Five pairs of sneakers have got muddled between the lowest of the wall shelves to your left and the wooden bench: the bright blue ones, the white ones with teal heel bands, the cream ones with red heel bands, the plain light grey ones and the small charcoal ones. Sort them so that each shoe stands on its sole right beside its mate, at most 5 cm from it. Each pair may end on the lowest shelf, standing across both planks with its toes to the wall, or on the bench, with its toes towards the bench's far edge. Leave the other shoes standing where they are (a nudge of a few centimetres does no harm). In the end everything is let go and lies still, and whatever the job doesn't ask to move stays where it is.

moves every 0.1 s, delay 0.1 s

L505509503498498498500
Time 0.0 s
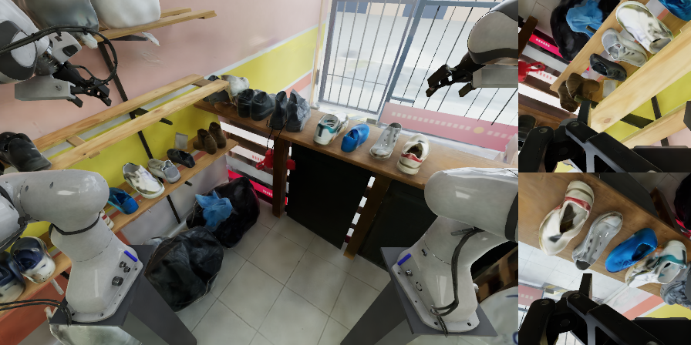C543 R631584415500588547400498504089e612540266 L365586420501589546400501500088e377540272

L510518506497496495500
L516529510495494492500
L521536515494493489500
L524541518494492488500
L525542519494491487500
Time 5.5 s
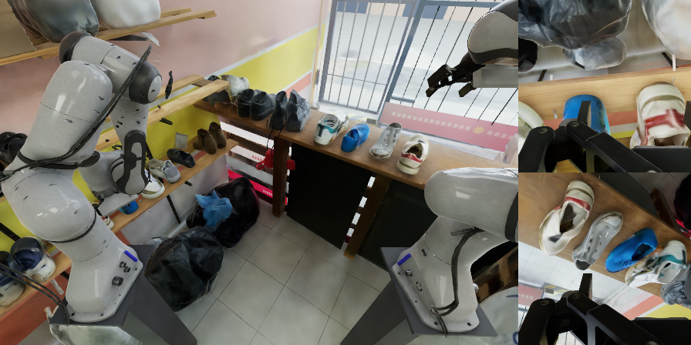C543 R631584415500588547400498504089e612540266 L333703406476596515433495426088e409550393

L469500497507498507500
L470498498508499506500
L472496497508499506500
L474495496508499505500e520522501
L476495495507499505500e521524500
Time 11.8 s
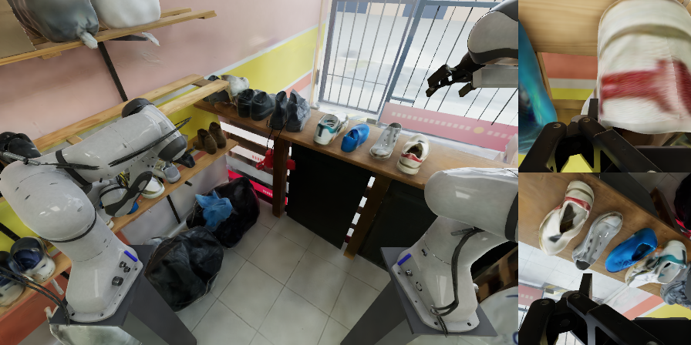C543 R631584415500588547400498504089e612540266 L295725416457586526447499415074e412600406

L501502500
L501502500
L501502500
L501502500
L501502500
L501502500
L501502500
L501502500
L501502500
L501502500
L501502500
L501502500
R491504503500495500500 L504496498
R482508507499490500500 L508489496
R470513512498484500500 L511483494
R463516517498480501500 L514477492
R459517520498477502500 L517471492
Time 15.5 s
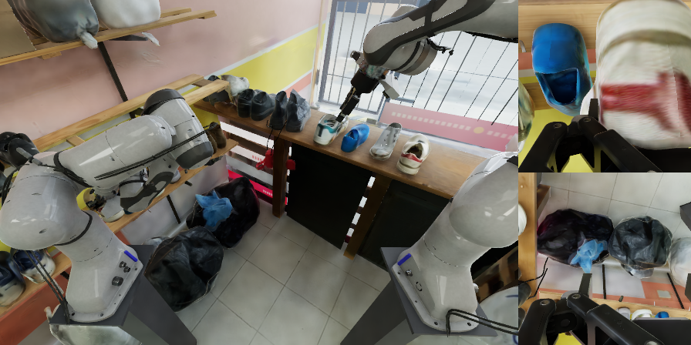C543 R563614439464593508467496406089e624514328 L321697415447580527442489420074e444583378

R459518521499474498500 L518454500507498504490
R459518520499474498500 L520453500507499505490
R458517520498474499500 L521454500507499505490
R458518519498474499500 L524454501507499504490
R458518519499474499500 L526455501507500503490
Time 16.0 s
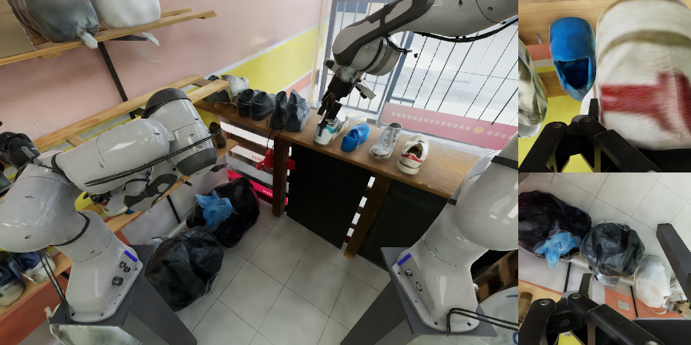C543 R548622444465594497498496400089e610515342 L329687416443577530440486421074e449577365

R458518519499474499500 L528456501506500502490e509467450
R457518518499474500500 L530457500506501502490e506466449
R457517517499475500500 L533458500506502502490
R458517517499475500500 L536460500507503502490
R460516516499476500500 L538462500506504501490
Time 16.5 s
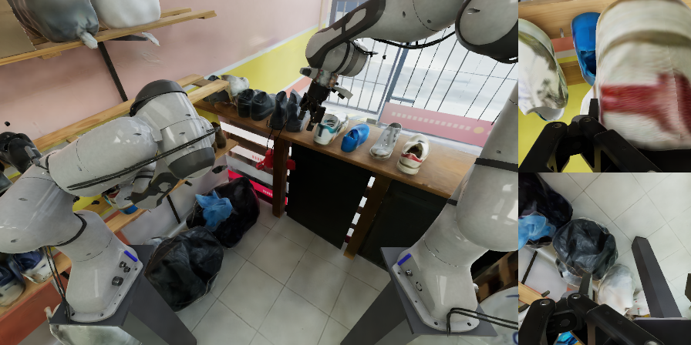C543 R534629448470594487529496404089e595520354 L342678418442574534435484426074e451568353

R462515516499477500500 L540464501506505500490
R465513515498479501500 L540467501505505499490
R467512515498481501500 L541470501505506499490
R470510514498483502500 L541473501505507498490
R472509513498484502500 L542476502504508498490
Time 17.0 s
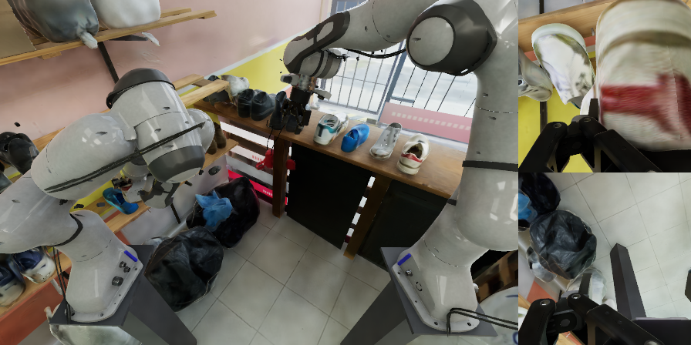C543 R522635451476595480552495415089e584528362 L359671421445573542427483434074e449558341

R475508512498485502500 L542478503504509498490
R476507511499485502500 L542480504503509497490
R478506510499486501500 L543483506503510497490
R480505510499487501500 L544485508503510497490
R483504509498488501500 L544487509502511496490
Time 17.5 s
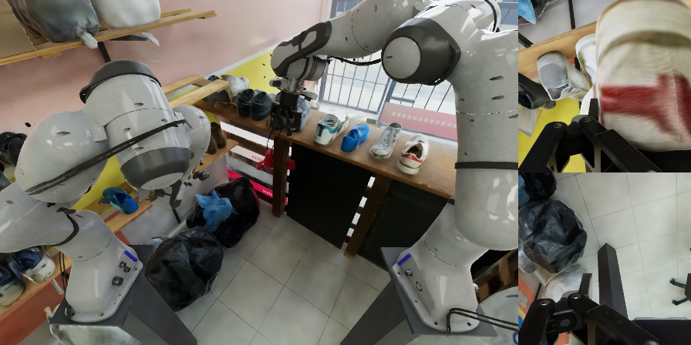C543 R513639453479595476565495425089e578534368 L377669424454574549417485446073e446552331

R486504509499489500500 L544489510502512497490
R491502508499492500500 L544489511502512497490
R495500506499494500500 L545491511501513496490
R499498505499496500500 L546491511501513496490
R501496504499497500500 L546492511501513496490
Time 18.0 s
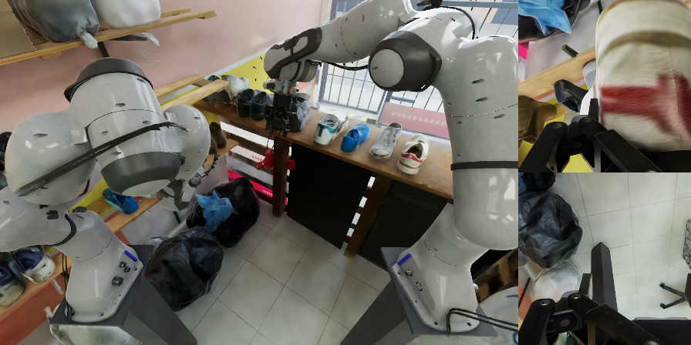C543 R509641455480595474571495430089e576538371 L394669428466576555408486463073e444550326

R501495503 L547493511500513495490e495497476
R501495502 L547493510500514495490
R500497501 L547493509500513495490
R500499501 L546493507501512495490
L547493508501512494490
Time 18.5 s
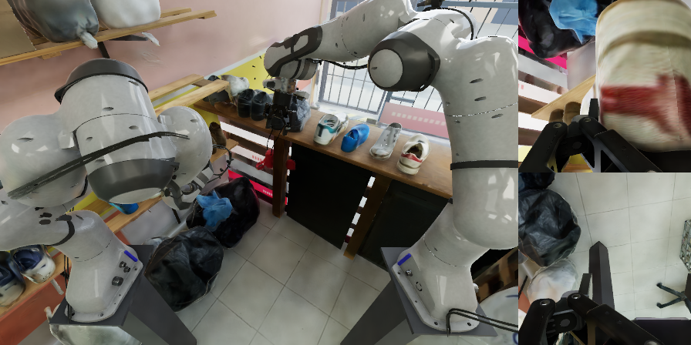C543 R510640456481594473572495431089e576539372 L413670432479579558402486483073e443549322

L548493509501512494490
L547491511501513495490
L547491511501514496490
L547491512501514497490
L548491512502514497490
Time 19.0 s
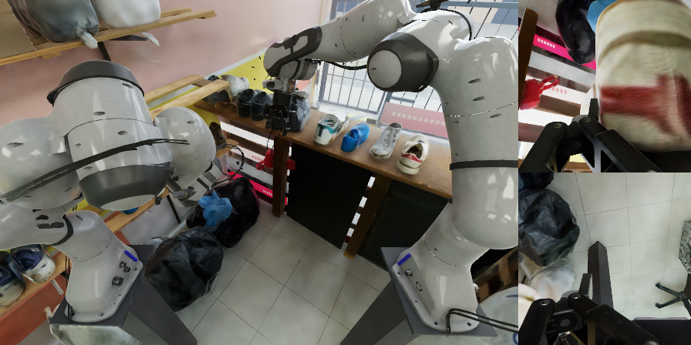C543 R510641456481594473573495431089e576539373 L431670434494581558400491502073e443549319

L548491511502515497490
L549490511502515497490
L549490510502516498490e503510485
L549489510501516498490
L550489509501516497490
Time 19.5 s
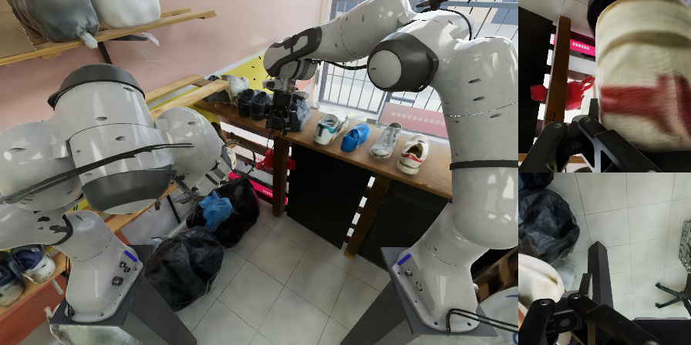C543 R510641456481594473573495431089e576539373 L449669438507582557403493523073e443550318

L550489509501515497490
L550490509501515496490
L550491509500515497490
L550491509500516497490
L550491509500515497490
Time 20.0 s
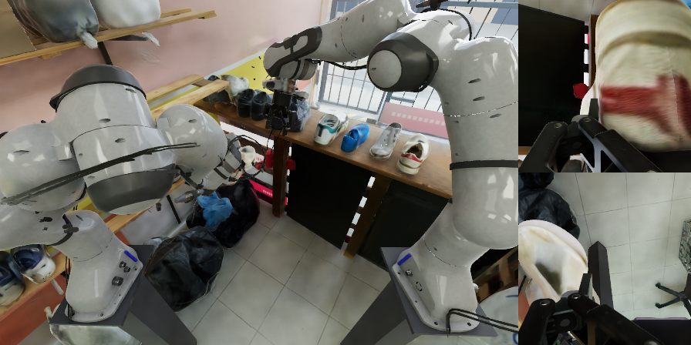C543 R510641456481594473573495431089e576539373 L467668440520583553410495543073e444551319

L547491508500515497490
L546492507500514497490
L542493506499513497490
L540494504499512498490
L537494503499511498490
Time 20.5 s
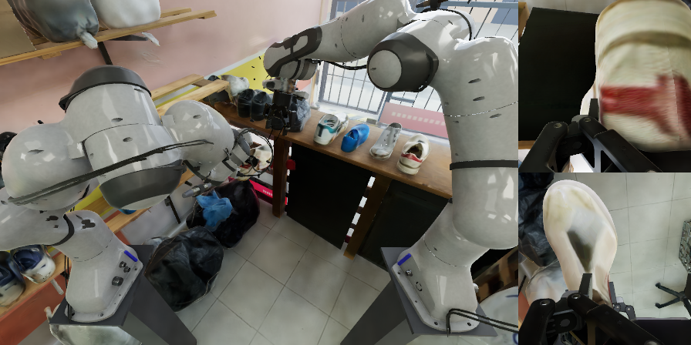C543 R510641456481594473573495431089e576539373 L483666444531583547419497559073e445552322

L535495502499510498490
L533496500499509498490
L530497499499508498490e503505502
L523499497499505498490e503504500
L521500496498504498490
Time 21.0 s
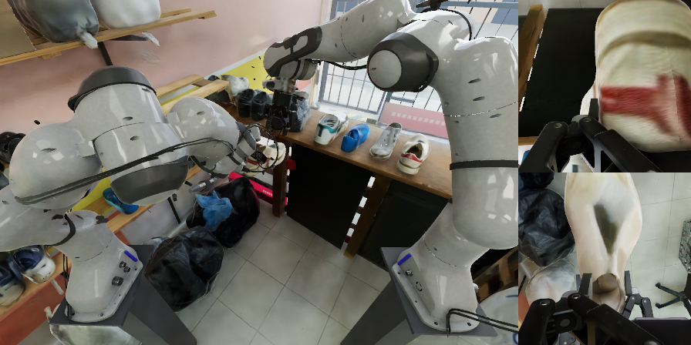C543 R510641456481594473573495431089e576539373 L492664447536582544426497567073e446553325

L519501494498504499490
L519501493498504499490
L516502492498503498490
L516502492497503498490
L516503492497503499490
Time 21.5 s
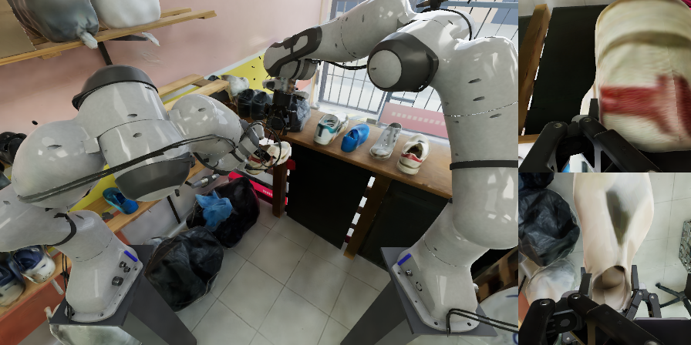C543 R510640456481594473573495431089e576539373 L496663448538582542429497570073e447553327

L517503492497503499490
L515503492498502499490
L513504491498501498490
L510504490498501498490
L509504490497500498490
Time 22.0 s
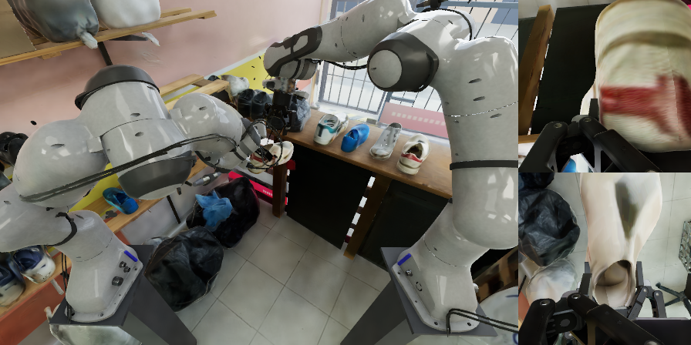C543 R510640456481594473573495431089e576539373 L498663448539583541431497572073e447554328

L508504490497500498490
L508504490497500498490
L507503492
L505501494
L503500496
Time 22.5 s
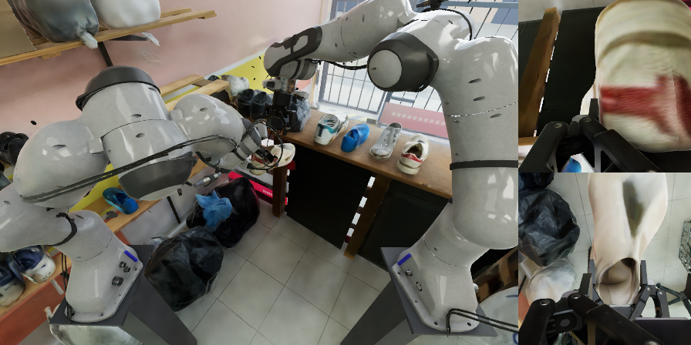C543 R510640456481594473572495431089e576539373 L500664446540583538432499573073e447554327

L502499497
hold
L499498501
L498498502
L498499502
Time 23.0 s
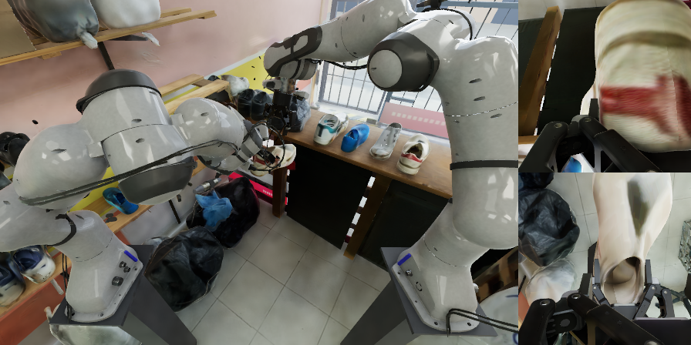C543 R510640455481594473573495431089e576539373 L501664446540583538431500572073e448555326

L498499500
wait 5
R498509500497499501500
R496518500495497502500
R493528499492496503500
R490536499490495504500
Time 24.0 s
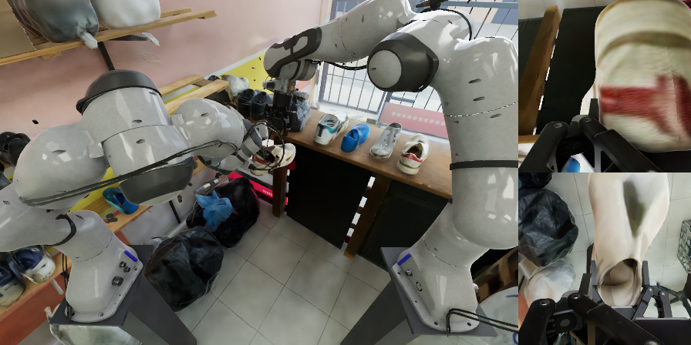C543 R510643454482594471573493432089e575541374 L500664446540583539431500572073e448555326

R487539499491496505500
R485539498493496505500
R484536496495497504500
R483532496497498504500
R483525499498499504500
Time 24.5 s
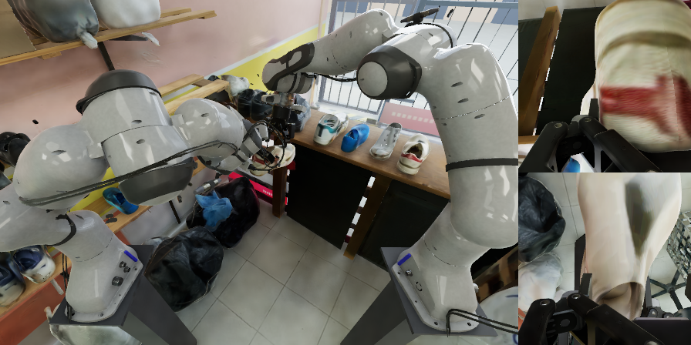C543 R509656450483591463575488435089e573546378 L500664446540583539431500572073e448555326

R485521500499499504500
R487519501499500504500
R488517502499500505500
R489515502499500505500
R490515501500500504500
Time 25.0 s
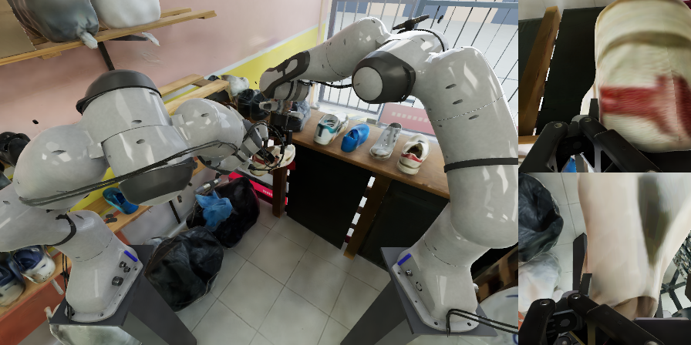C543 R507661449482591463575488435089e571549379 L500664446540583539431500572073e448555326

R490515501500500504500
R490515500500499504500
R490515499499499504500
R491513500499499504500
R492511501499500504500
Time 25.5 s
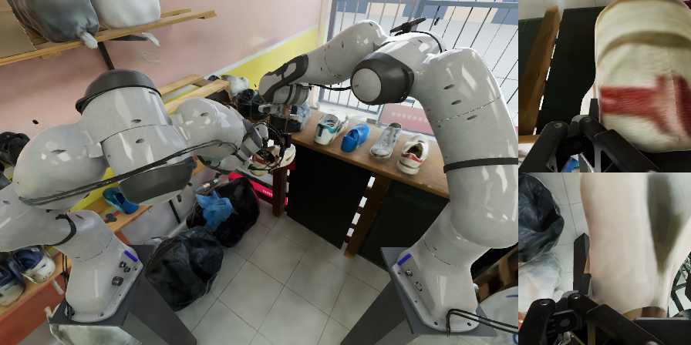C543 R506664448482591463576488436089e571549379 L500664446541583538431500572073e448555326

R493510502499500504500
R493509502499500504500
R493508502499500504500
R493508502499500504460
R494507502499500503460
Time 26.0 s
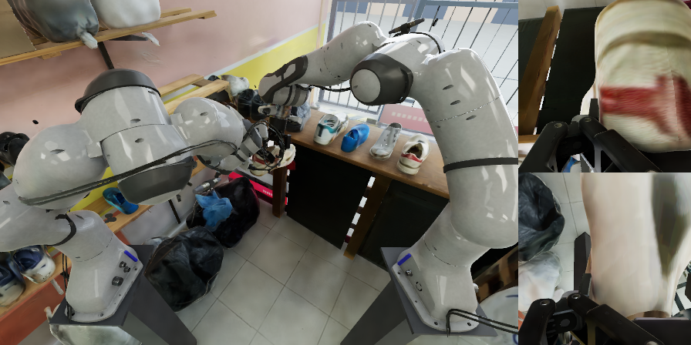C543 R505665448481591463576490435085e571550379 L500664445541583538431501572073e447555326

R497505502499499502460
R498504502500500501460 L501499503
R498504503500500500460 L502498503
R499503503500500500460 L502498503
R499503503 L502498503
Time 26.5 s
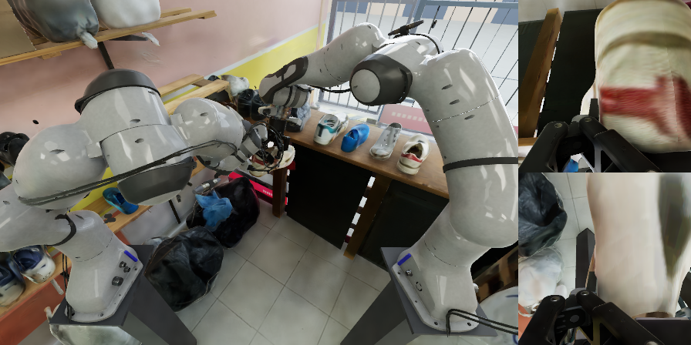C543 R504665448479590462576491436078e571551380 L500664445540583538431500572073e447555326

R500503502 L503497503
R501503501 L504497502
R501503501 L504497502
R501503500 L505497501
R501502500 L505497501
R501502500 L505497501
R501503500 L505498501
R501503500 L504498501
R501503500 L504498501
R501503499 L504498500
R501503499 L504498500
